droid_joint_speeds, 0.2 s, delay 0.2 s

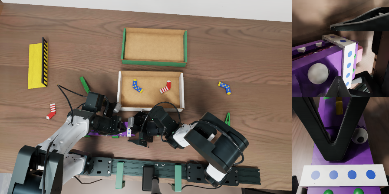R joints 51 107 25 41 -33 -23, 157 83 18, -1 84 -54, 100 0 -3, 90. L joints -11 74 22 -31 40 -14, 153 112 48, 0 -66 -75, 4 -75 66, 0. Camera 10 23 925, 31 1 -95, 6 -100 1

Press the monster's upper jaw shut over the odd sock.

[-0.15, -0.62, -0.04, -0.65, -0.11, -0.10, 0.00, 0.02, -0.10, 0.05, -0.10, 0.15, 0.00, 1.00]
